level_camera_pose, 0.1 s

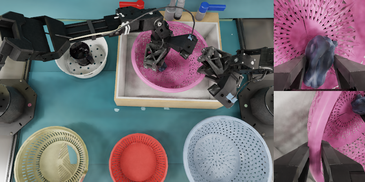R 218 574 233, -41 89 23, -77 -46 44, 8. L 88 631 289, 18 96 -22, -45 -12 -89, 34. Camera 677, 0 96 28, 100 0 0
R555644308459589523423454544008 L522658322518596478455488411034

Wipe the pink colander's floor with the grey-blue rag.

R555644308459589523423453544000 L526659322528593478454493411000
